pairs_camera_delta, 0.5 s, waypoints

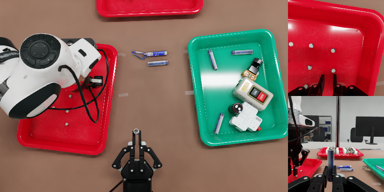R -19 104 749, -1 -99 15, 100 -1 -2, 12. L -176 -27 850, 2 14 99, 100 -3 -2, 21. Camera 865, -2 -14 -99

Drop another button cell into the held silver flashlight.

R: position x=+0 y=+0 z=+0 rotation rx=+0.0 ry=-0.1 rz=+0.0 grip=-12 | L: position x=+6 y=-5 z=+11 rotation rx=+0.0 ry=+0.0 rz=+1.2 grip=-1
